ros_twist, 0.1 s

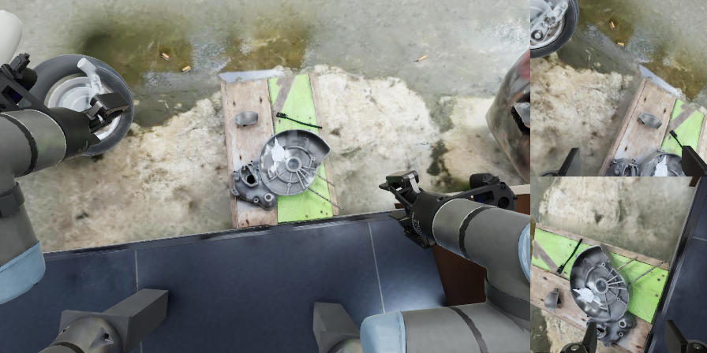R 382 -335 627, 24 16 -96, -87 -41 -28, 62. L 491 219 702, 43 2 -90, 60 -75 27, 88. Camera 342 -102 1192, 13 4 -99, 6 -100 -4

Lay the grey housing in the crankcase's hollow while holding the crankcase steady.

right_twist: {linear: {x: 0.002, y: 0.018, z: -0.277}, angular: {x: 0.49, y: 0.28, z: -0.90}}
right_gripper: {position: 0.052}
left_twist: {linear: {x: 0.094, y: -0.128, z: -0.232}, angular: {x: -0.28, y: 0.02, z: 0.54}}
left_gripper: {position: 0.088}
